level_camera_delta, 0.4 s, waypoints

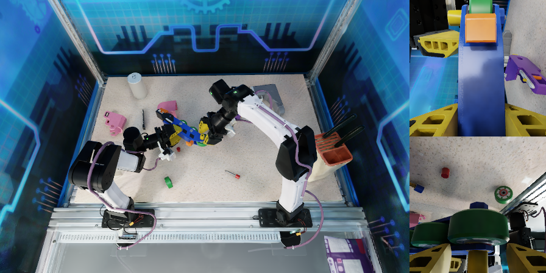R -15 760 431, -58 79 -21, 30 -2 -95, 44. L -113 786 465, 93 2 37, 0 100 -5, 33. Camera 951, -1 87 49, 100 2 0

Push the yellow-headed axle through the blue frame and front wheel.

R513481504500500500503 L500504500501501502486
